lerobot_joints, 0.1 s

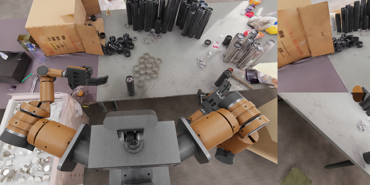R joints 83 -98 56 69 -105 -124 -42, 334 -550 207, 77 1 -64, -2 100 0, 150, tips -94 -46 167, -184 -206 116, -160 -231 111, -37 -90 43, -19 -109 35. L joints -97 -59 -120 79 -114 -106 -36, 502 326 248, 75 -13 -64, 16 -91 37, 151, tips -95 46 167, -183 208 115, -159 232 111, -37 91 43, -19 109 35. Camera -181 -25 1251, 45 -1 -89, -5 -100 -2
{"right_j1.pos": 83.5, "right_j2.pos": -98.4, "right_j3.pos": 55.9, "right_j4.pos": 69.4, "right_j5.pos": -105.0, "right_j6.pos": -124.4, "right_j7.pos": -42.5, "right_grip.pos": 100, "right_thumb_x.pos": -94.0, "right_thumb_y.pos": -45.6, "right_thumb_z.pos": 167.1, "right_index_x.pos": -183.6, "right_index_y.pos": -206.5, "right_index_z.pos": 115.8, "right_middle_x.pos": -160.5, "right_middle_y.pos": -230.9, "right_middle_z.pos": 111.4, "right_ring_x.pos": -37.1, "right_ring_y.pos": -90.3, "right_ring_z.pos": 43.1, "right_little_x.pos": -19.2, "right_little_y.pos": -109.3, "right_little_z.pos": 34.6, "left_j1.pos": -96.9, "left_j2.pos": -58.7, "left_j3.pos": -120.1, "left_j4.pos": 79.5, "left_j5.pos": -114.3, "left_j6.pos": -105.6, "left_j7.pos": -36.0, "left_grip.pos": 100, "left_thumb_x.pos": -94.7, "left_thumb_y.pos": 46.2, "left_thumb_z.pos": 166.9, "left_index_x.pos": -183.2, "left_index_y.pos": 207.6, "left_index_z.pos": 115.0, "left_middle_x.pos": -159.5, "left_middle_y.pos": 231.6, "left_middle_z.pos": 111.0, "left_ring_x.pos": -36.9, "left_ring_y.pos": 90.6, "left_ring_z.pos": 42.9, "left_little_x.pos": -18.5, "left_little_y.pos": 109.2, "left_little_z.pos": 34.9}

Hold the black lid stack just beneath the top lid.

{"right_j1.pos": 83.5, "right_j2.pos": -98.4, "right_j3.pos": 55.9, "right_j4.pos": 69.4, "right_j5.pos": -105.0, "right_j6.pos": -124.4, "right_j7.pos": -42.5, "right_grip.pos": 100, "right_thumb_x.pos": -94.0, "right_thumb_y.pos": -45.6, "right_thumb_z.pos": 167.1, "right_index_x.pos": -183.6, "right_index_y.pos": -206.5, "right_index_z.pos": 115.9, "right_middle_x.pos": -160.1, "right_middle_y.pos": -230.7, "right_middle_z.pos": 111.8, "right_ring_x.pos": -37.1, "right_ring_y.pos": -90.3, "right_ring_z.pos": 43.1, "right_little_x.pos": -19.2, "right_little_y.pos": -109.3, "right_little_z.pos": 34.6, "left_j1.pos": -106.7, "left_j2.pos": -61.1, "left_j3.pos": -108.2, "left_j4.pos": 74.0, "left_j5.pos": -115.8, "left_j6.pos": -99.6, "left_j7.pos": -42.0, "left_grip.pos": 100, "left_thumb_x.pos": -94.2, "left_thumb_y.pos": 46.1, "left_thumb_z.pos": 166.9, "left_index_x.pos": -182.8, "left_index_y.pos": 207.4, "left_index_z.pos": 115.4, "left_middle_x.pos": -159.2, "left_middle_y.pos": 231.3, "left_middle_z.pos": 111.3, "left_ring_x.pos": -37.1, "left_ring_y.pos": 90.8, "left_ring_z.pos": 42.3, "left_little_x.pos": -18.7, "left_little_y.pos": 109.2, "left_little_z.pos": 34.6}
